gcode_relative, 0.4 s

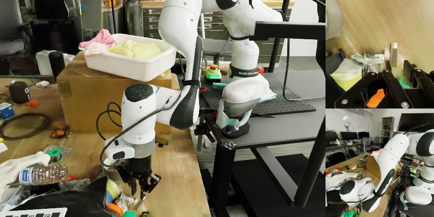R 500 483 52, 4 -1 -100, -84 55 -4, 29. Camera 496 1032 659, -11 -86 -50, -99 13 0

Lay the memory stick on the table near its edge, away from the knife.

G91 G1 X1.5 Y3.3 Z0.0 A0.2 B0.3 C1.1 S29.2
